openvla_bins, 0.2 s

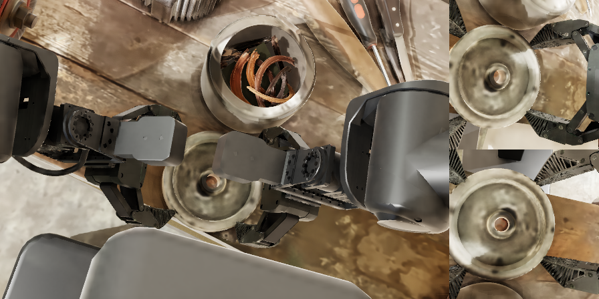R 23 57 846, -43 11 90, 22 -95 22, 95. L -54 41 836, 53 25 81, -13 97 -22, 95. Camera 840, 17 -19 -97

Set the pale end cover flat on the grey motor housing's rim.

130 126 113 128 128 128 255 131 126 114 127 127 127 255
